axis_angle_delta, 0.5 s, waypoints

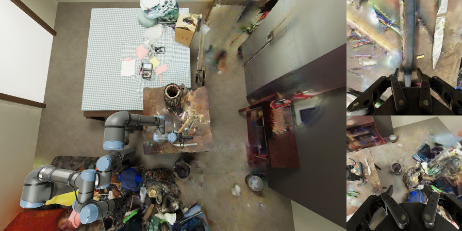R 373 -259 432, 49 -2 -87, -1 -100 2, 87. L 476 228 18, -1 0 -100, 33 -95 0, 56. Camera 480 245 1391, -5 14 -99, 94 35 0

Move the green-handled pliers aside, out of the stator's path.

left position: 0.1 0.0 4.8; rotation: -0.37 0.93 0.00 0.2; gripper: 8.7
